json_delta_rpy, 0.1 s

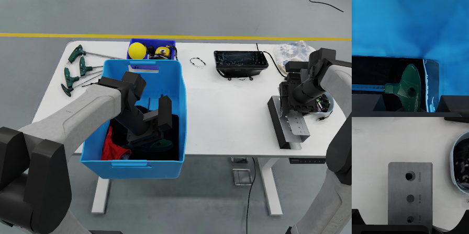R 425 -354 68, 35 -1 -94, -1 -100 1, 52. L 295 122 76, -3 -49 -87, -100 -4 5, 23. Camera -26 38 685, 58 -1 -82, 2 -100 2

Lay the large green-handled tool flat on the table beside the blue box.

{"right": {"grip": 0.15}, "left": {"position": {"x": 0.8, "y": -0.4, "z": 0.5}, "grip": 0.00}}
